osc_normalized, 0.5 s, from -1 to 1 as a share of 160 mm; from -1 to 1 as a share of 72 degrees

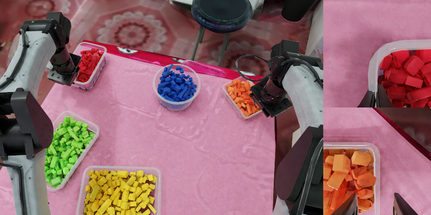R 454 -304 71, 11 -12 -99, -83 -55 -3, 37. L 500 324 59, 8 13 -99, 98 -19 5, 4. Camera 104 -23 702, 45 4 -89, 10 -100 0

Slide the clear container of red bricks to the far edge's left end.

[0.004, 0.000, -0.125, 0.001, 0.007, -0.002, 0.36, 0.002, -0.001, 0.000, 0.005, -0.001, 0.000, 0.98]
